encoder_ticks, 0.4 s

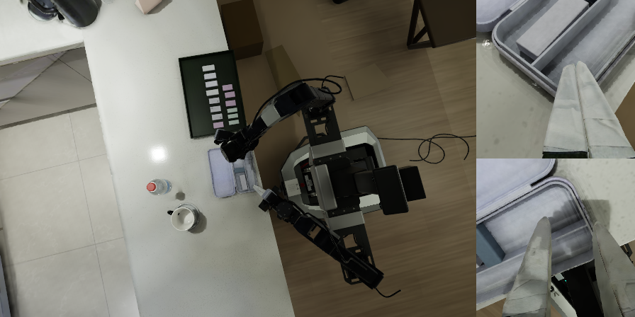R joints 18 119 -68 28 -10 48, 356 -243 58, 20 -9 -98, -50 -86 -2, 27. L joints -51 146 -41 -82 0 3, 315 -57 21, 56 -72 -41, -79 -62 0, 0. Camera 389 -92 1234, -2 -9 -100, -97 23 0
2258,3404,1269,2362,1935,2591,27,1464,3715,1577,1110,2049,2085,0

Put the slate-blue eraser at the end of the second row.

2339,3439,1222,2357,1921,2527,26,1466,3718,1581,1121,2043,2086,0
